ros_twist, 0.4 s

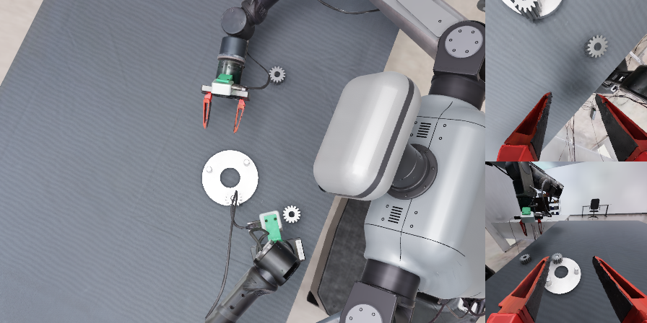R 392 -36 149, -21 97 -13, 98 20 -6, 59. L 172 177 98, 0 -15 -99, -83 -55 8, 59. Camera 237 226 1376, 6 -16 -98, -93 -37 0

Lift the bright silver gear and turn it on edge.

right_twist: {linear: {x: 0.058, y: -0.097, z: 0.049}, angular: {x: 0.81, y: -0.10, z: -0.41}}
right_gripper: {position: 0.060}
left_twist: {linear: {x: 0.002, y: -0.144, z: -0.007}, angular: {x: -0.19, y: -0.18, z: -0.97}}
left_gripper: {position: 0.060}
